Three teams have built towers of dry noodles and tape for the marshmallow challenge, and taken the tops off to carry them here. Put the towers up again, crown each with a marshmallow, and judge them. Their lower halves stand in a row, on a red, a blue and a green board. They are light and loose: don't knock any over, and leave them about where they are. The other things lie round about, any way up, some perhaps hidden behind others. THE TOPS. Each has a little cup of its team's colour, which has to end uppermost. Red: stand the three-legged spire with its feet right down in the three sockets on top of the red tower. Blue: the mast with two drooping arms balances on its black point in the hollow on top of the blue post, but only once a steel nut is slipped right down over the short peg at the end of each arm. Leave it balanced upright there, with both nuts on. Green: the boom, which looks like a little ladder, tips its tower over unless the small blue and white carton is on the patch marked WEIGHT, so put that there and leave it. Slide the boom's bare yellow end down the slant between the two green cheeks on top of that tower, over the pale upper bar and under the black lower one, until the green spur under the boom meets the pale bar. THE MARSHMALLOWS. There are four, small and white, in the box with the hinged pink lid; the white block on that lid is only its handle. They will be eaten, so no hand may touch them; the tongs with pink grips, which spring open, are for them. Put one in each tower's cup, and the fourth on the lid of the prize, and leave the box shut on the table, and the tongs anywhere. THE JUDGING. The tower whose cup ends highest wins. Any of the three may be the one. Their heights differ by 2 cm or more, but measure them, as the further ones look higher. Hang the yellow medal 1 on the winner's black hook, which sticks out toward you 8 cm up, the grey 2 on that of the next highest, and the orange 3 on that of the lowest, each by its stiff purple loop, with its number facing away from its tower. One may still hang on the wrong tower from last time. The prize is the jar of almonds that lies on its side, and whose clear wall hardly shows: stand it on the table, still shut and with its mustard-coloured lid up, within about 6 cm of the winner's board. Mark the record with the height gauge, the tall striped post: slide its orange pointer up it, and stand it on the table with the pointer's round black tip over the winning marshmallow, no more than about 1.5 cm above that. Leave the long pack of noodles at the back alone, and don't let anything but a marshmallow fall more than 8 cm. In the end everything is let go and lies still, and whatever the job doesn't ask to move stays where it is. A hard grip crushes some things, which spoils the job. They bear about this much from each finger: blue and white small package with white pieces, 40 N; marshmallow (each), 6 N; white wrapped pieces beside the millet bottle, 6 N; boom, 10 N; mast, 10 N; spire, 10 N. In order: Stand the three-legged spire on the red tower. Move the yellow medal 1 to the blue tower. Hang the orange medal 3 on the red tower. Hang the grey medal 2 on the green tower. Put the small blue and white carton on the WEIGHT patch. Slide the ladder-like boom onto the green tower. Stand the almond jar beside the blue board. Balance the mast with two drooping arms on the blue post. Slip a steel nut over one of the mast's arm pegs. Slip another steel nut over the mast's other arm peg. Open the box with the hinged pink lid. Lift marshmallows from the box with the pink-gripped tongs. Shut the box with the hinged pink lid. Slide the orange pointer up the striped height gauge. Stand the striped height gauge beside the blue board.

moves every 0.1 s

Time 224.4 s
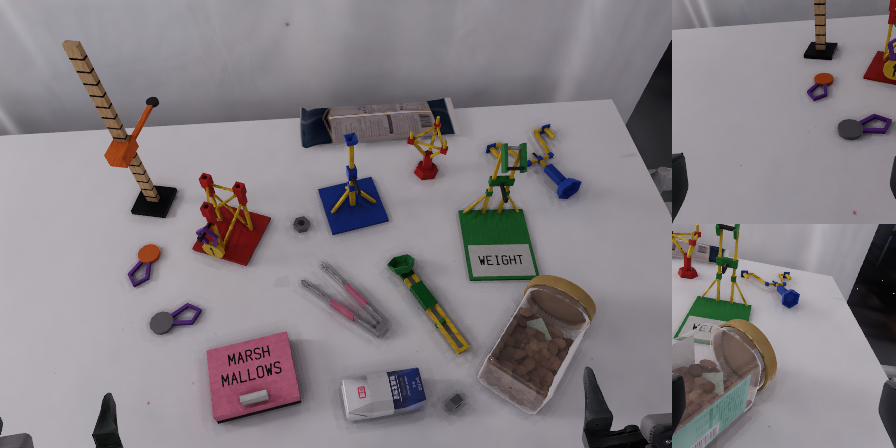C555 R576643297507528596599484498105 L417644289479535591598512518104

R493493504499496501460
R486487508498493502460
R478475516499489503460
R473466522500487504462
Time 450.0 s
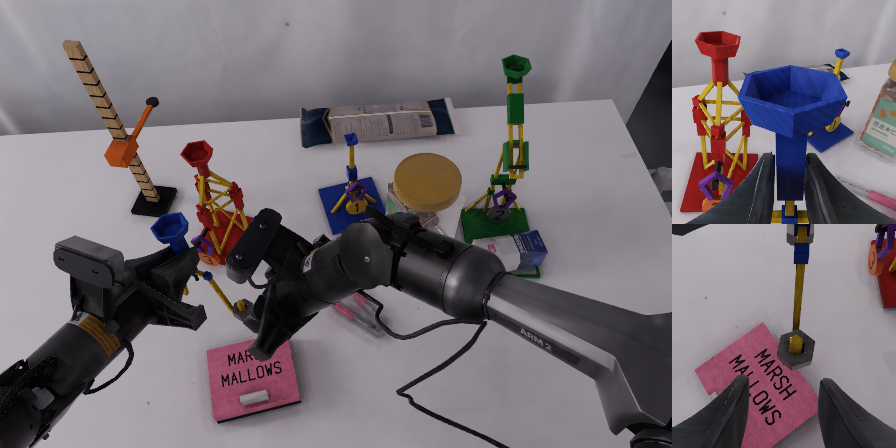C555 R472645317440578516542514590037 L450631332543524587590488459013

R558501531514524501500 L501458533518494506500
R561502535518526503500 L501454535518493506500
R562499533521525505500 L502452535517492506500
R562496530522524507500 L503451534517492505500
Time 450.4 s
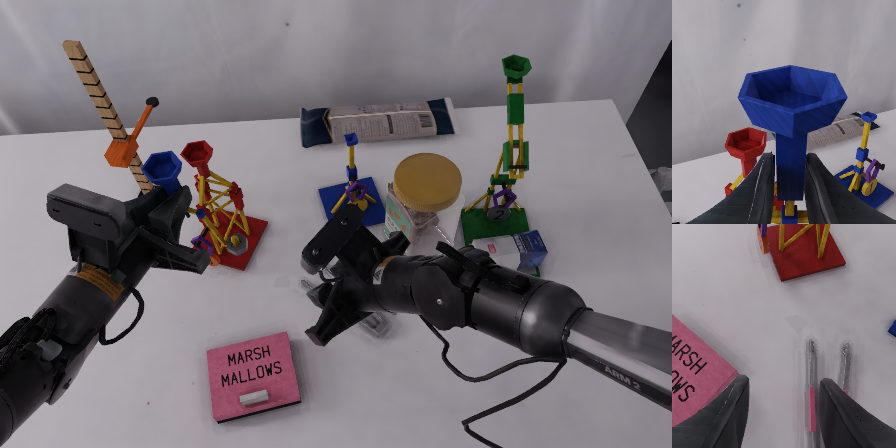C555 R492646327446571546565500576037 L450616344535509593593503465013

R561492525523521509500 L506452533515491505500
R560490521524518511500 L508452533514491504500
R560487515524515513500 L513455533511490502500
R559485510523513514500 L516458533509491501500
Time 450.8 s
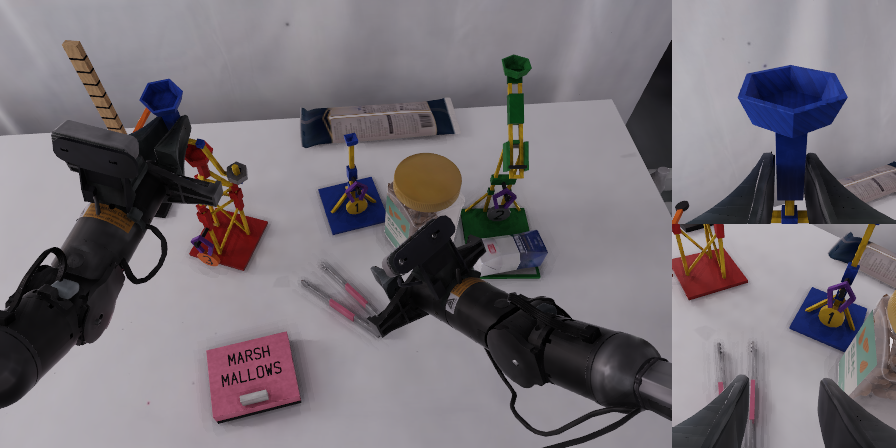C555 R512645333451550572580492560037 L453600355525496597596511475013

R557485503521511514500 L522466534506491499500
R557485500519511514500 L526473534503492498500
R551486495516509514500 L532483534500493497500
R545487493513507513500 L535491533498494496500
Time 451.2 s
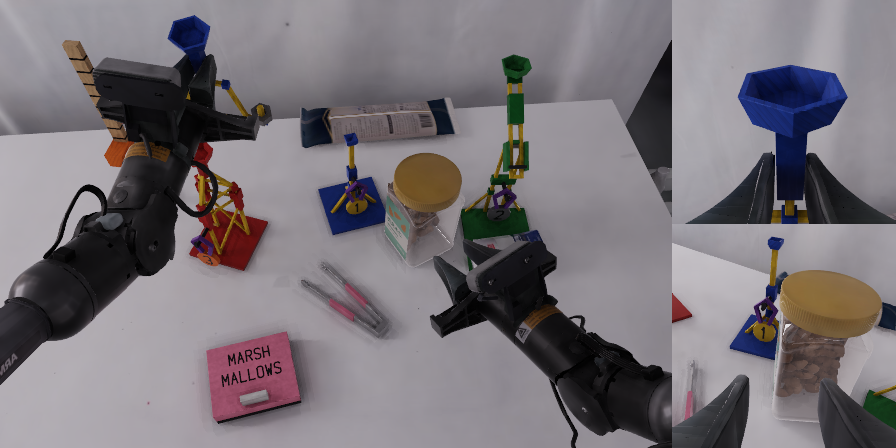C555 R531642334455528585588495548037 L461592368516492598598509484013

R534489491510505511500 L540499531496495495500
R527491491508504509500 L543505529495496495500
R515493495505502505500 L545510525494496496500
R508495498503501502500 L546514522493496496500
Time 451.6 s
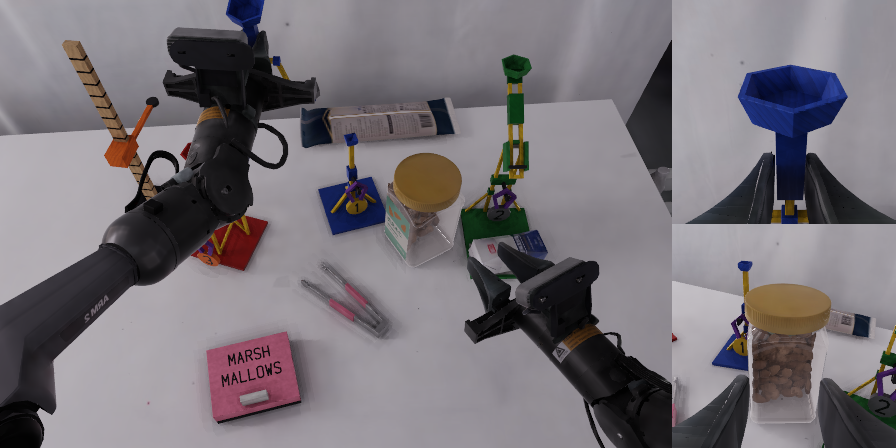C555 R539639332457518588590500544037 L475595379511497599599502489013

R503497500 L546519517492495497500
R502498500 L545522512492494498500
R502499500 L543528506491494500500
R502499500 L542533502490495501500
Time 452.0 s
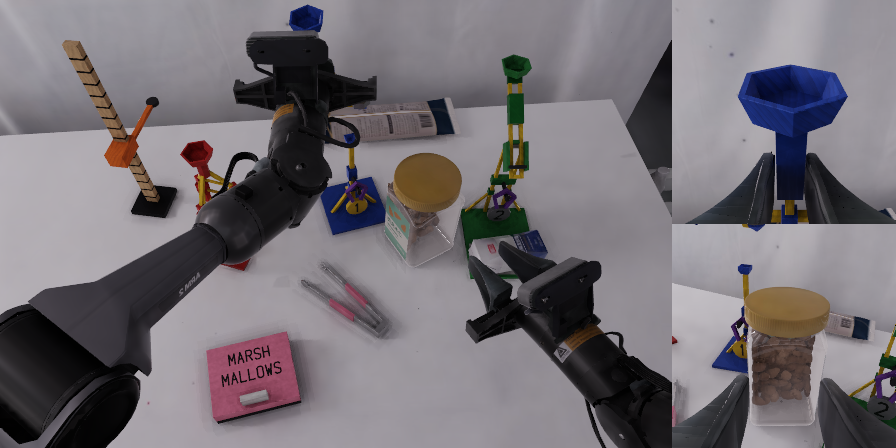C555 R539639332457518588590500544037 L490605384505507600600498495013

R502500500 L535537499490496502500
R502499500 L529538497491496503500
R502499501 L517534497495497503500
R502499501 L509529497498498502500
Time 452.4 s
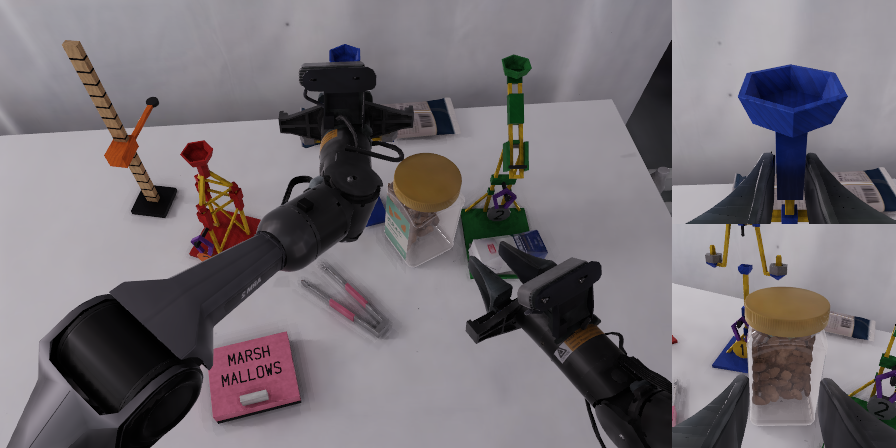C555 R539639332457518588590500544037 L498619384501518598600499499013

R502499501 L504520498
R502499501 L502515498
R502499501 L503507498503501501500
R502499501 L503501498503501502500
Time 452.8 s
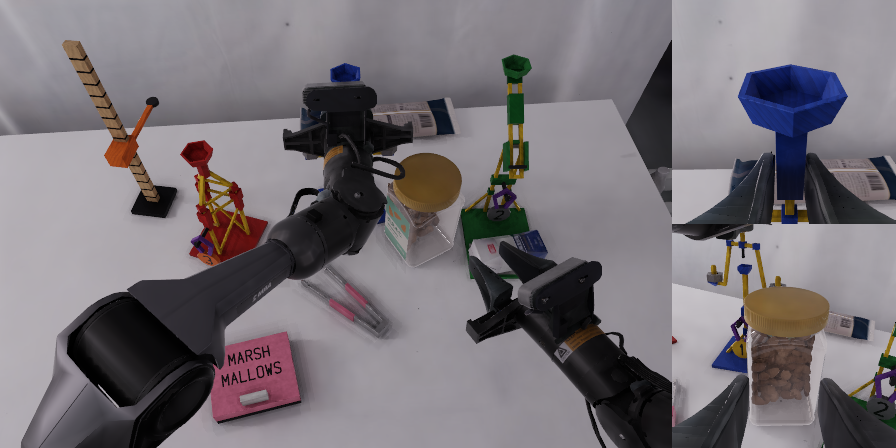C555 R539639332457518588590500544037 L498625384500519598600498500013

L503496498503501502500
L503495498502501502500
L503495498
L503495498
L503495497
L503495497
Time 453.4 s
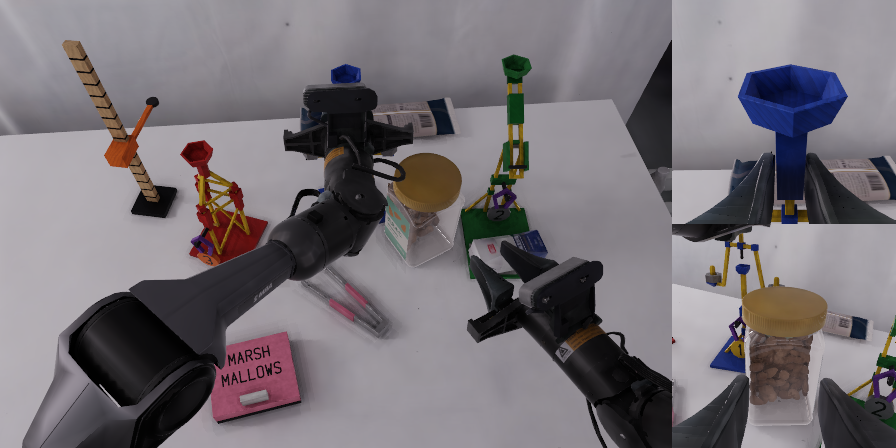C555 R539639332457518589590500544037 L498625384500519598600499500013

L502495498
L502495498
L501496498
L501495498
L501495498
L501496498
L501495498
L501495499
L501495499
L501495498
L503495497503501502500
L504495496503502502500
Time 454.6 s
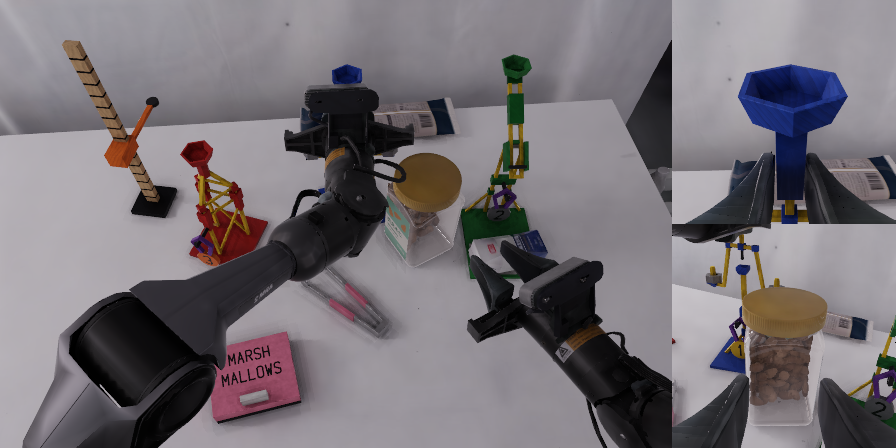C555 R539639332457517589590500544037 L499625384500518598600500500013

L504498496503502502500
L503502497
L502502498
L501503498
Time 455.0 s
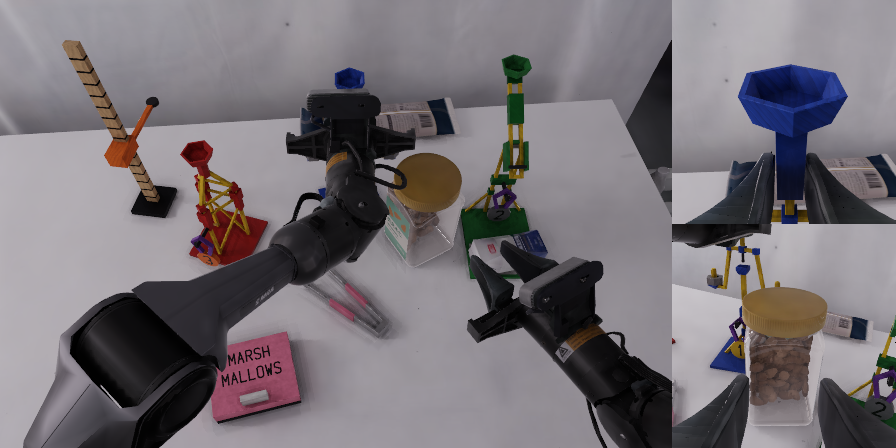C555 R539639332457517589590500544037 L499626383501517599600500499013

L501504498
L501504498
L500504500500500500500
L500505500
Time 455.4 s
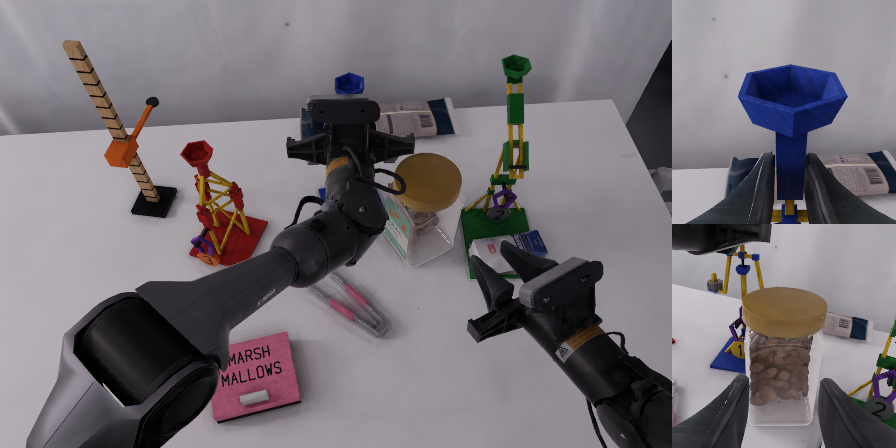C555 R539639332457517589590500544037 L499628383501517598600500499013

L500503500
hold
hold
hold
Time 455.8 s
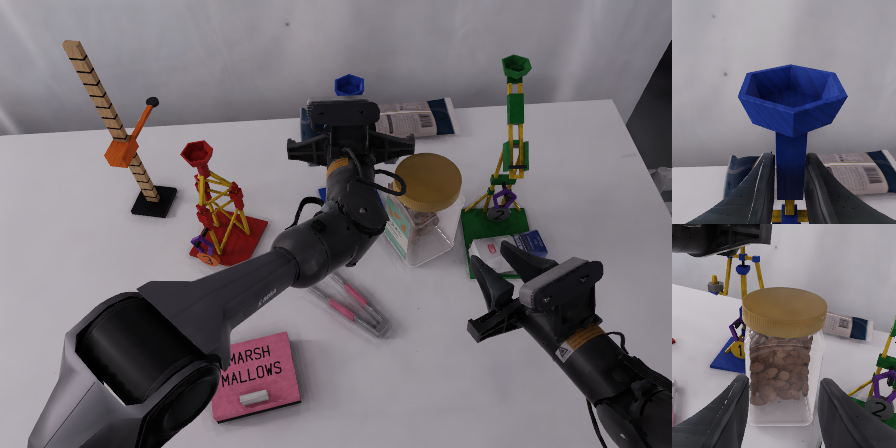C555 R539639332457517589590500544037 L499629383502517598600499499013

L500500500500499501524
L500500500500499501524
L500500500500500500513
hold
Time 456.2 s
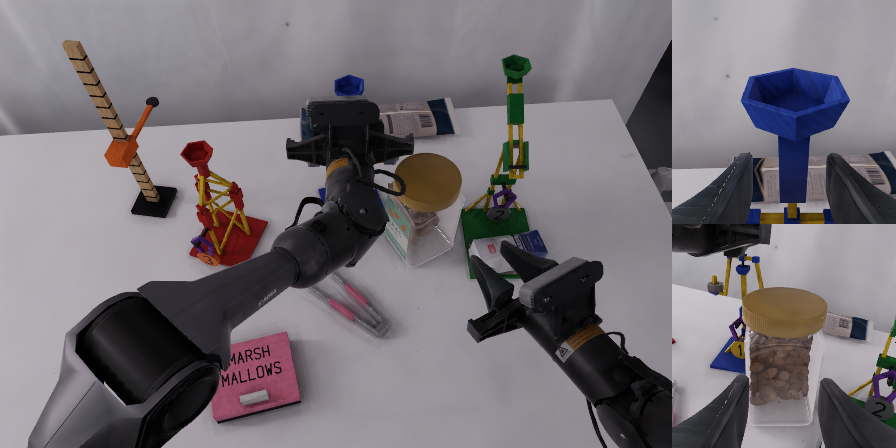C555 R539639332457517589590500544037 L499628383501517599600500499036

hold
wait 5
L501500491499500500515
L500499482499500500515
L502494470500502500508
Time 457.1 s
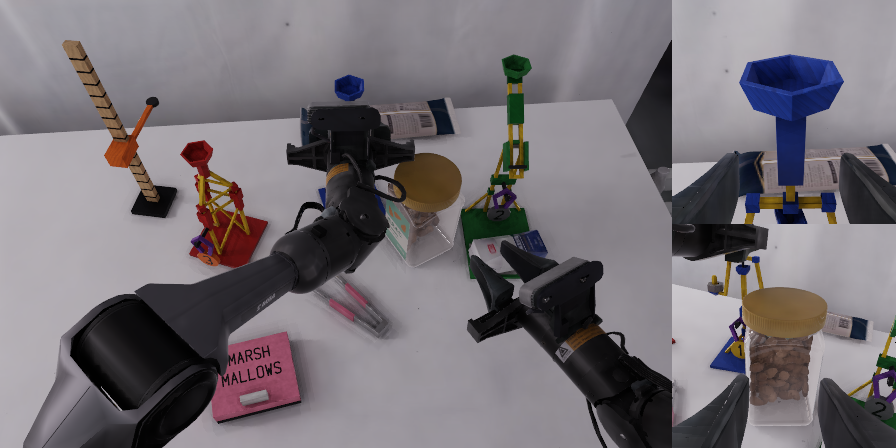C555 R539639332457517589590500544037 L499629380502519598600501498050

L503488463501503500500
L515475459502511500500
L527466457503519501500
L537463453503527503500
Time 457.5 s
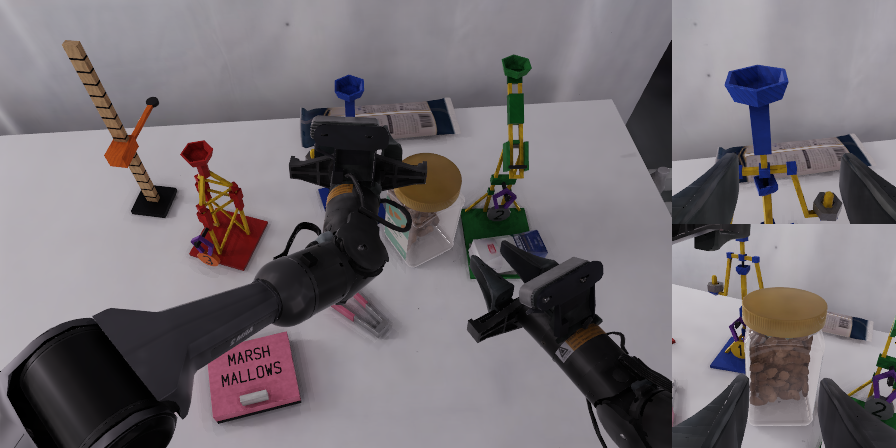C555 R539639332457517589590500544037 L505622367514517597599501486050

L543465449503532504500
L542472443502535507500
L540477439501535509500
L534486434500535512500
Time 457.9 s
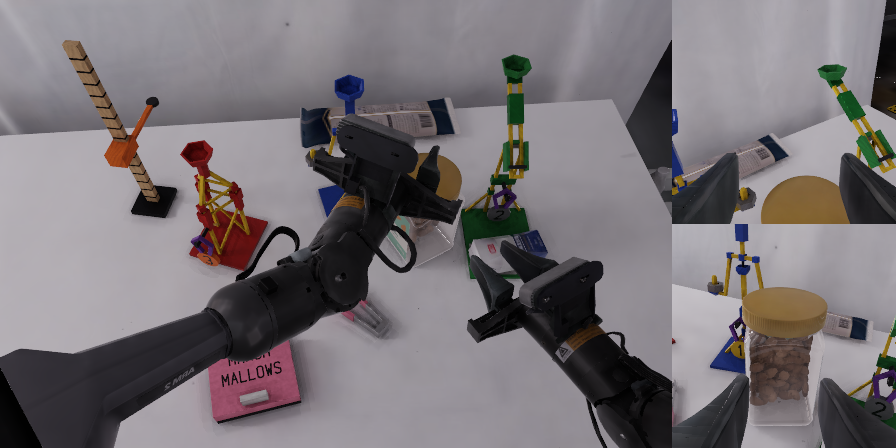C555 R539639332457517589590500544037 L518613350547518586587508451050

L528491431500534514500
L520501428499532517500
L513507427499531519500
L504515428499530522500
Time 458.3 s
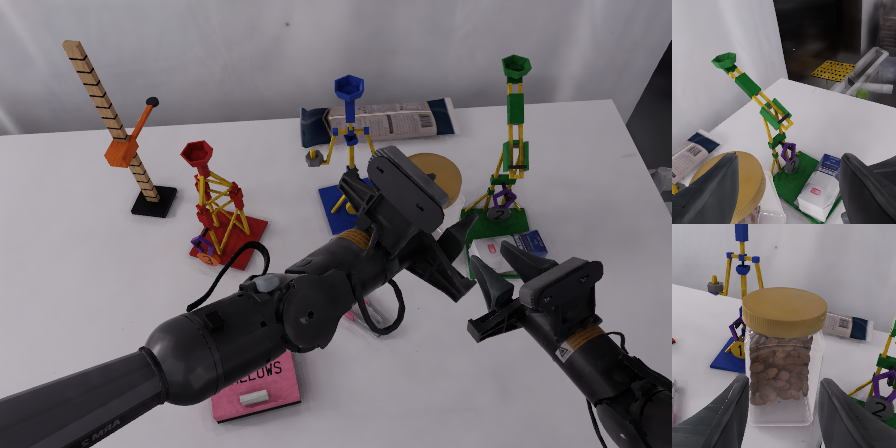C555 R539639332457517589590500544037 L525612328570531564562519423050

L497522430500529524500
L489529434501527526500
L483534437501525528500
L474539443501523530500
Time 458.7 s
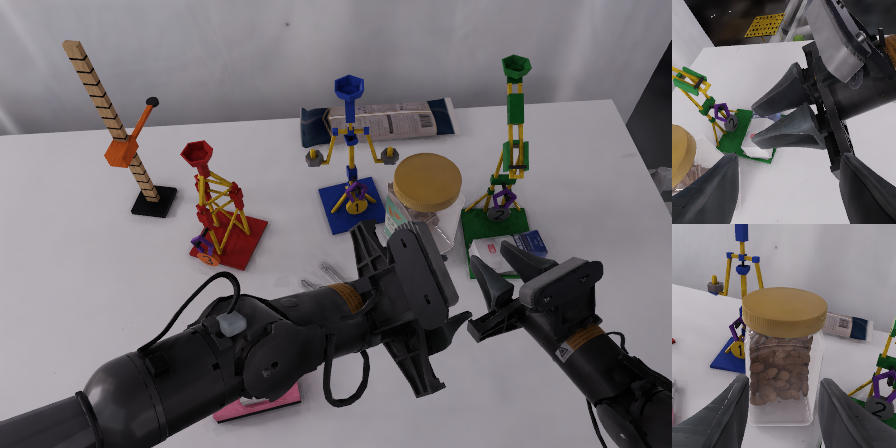C555 R539639332457517589590500544037 L523621307575552541528532409050

L469543448501521531500
L463546456502518532500
L459548461502517533500
L455548469504515535500
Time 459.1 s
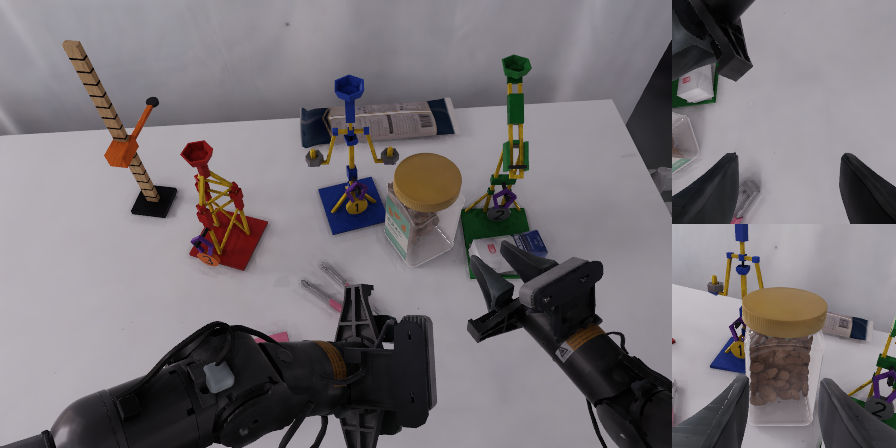C555 R539639332457517589590500544037 L512635292558576527496537407050

L452548474505514536500
L450546481507513536500
L448545487508513537500
L448542492510512537500
